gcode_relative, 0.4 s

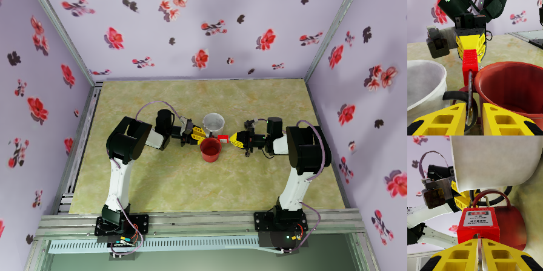R 327 -140 75, 17 98 -14, -5 -13 -99, 3. L 344 -11 74, -19 -98 -5, -98 19 -5, 14. Camera -162 -8 947, 51 -1 -86, -2 -100 0

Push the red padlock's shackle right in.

T1 G91 G1 X-0.7 Y2.0 Z0.1 A0.0 B0.0 C0.0 S0.0
T2 G91 G1 X-0.4 Y-6.1 Z-0.3 A-0.2 B0.0 C0.1 S14.8
